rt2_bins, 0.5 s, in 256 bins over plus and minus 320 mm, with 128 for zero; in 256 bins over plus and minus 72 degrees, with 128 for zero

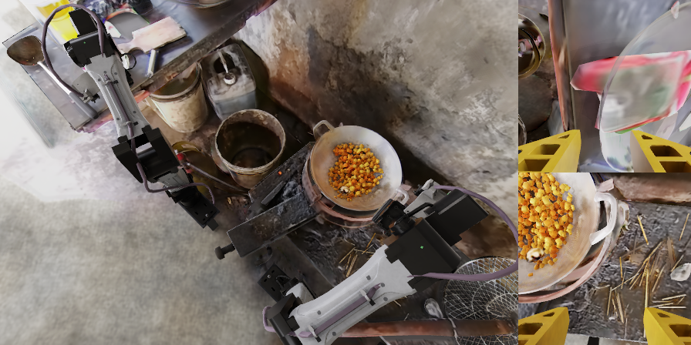R 272 -270 311, 49 0 -87, 3 -100 1, 48. L 78 540 290, 1 53 -85, 1 85 53, 32. Camera -30 -124 907, 27 25 -93, 68 -73 0

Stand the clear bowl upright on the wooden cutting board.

0 128 128 128 128 128 128 123 128 132 121 128 128 128 167
